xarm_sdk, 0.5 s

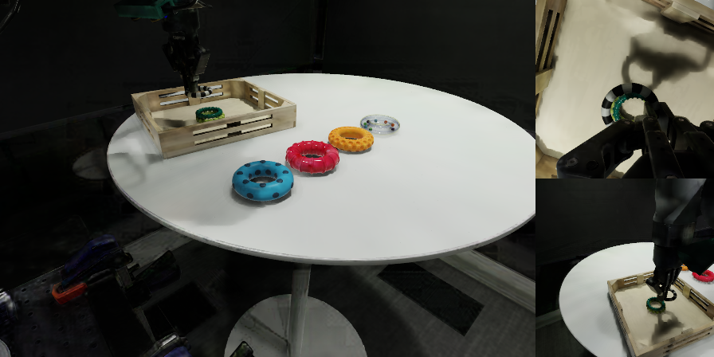R 495 319 87, 2 0 -100, -16 99 -1, 11. Camera 166 -323 274, 55 65 -53, 75 -66 -2
arm.set_servo_cartesian([494.6, 318.5, 86.7, -179.6, 1.2, -170.6])
arm.set_gripper_position(106)

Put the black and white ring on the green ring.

arm.set_servo_cartesian([521.4, 332.4, 61.4, -179.7, 0.2, -170.1])
arm.set_gripper_position(5)
